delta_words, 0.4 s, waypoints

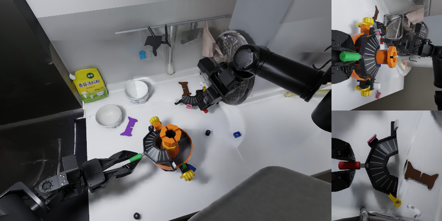R 178 700 492, -15 97 17, 85 4 53, 17. L -100 602 216, 84 26 48, 49 0 -87, 17. Camera 766, 0 83 56, 100 0 0

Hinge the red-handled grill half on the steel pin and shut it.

R right 0 close 17 L right 9 down 2 away 5 close 17
